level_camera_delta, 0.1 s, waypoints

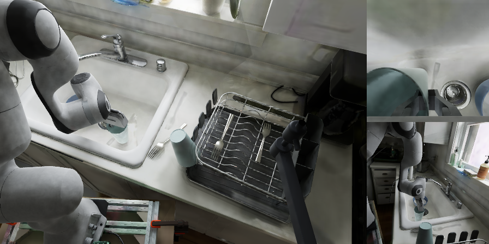R -316 895 524, 10 99 -6, -93 12 36, 3. Camera 848, 0 86 51, 100 0 0

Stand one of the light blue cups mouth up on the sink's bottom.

R507529512500499498497
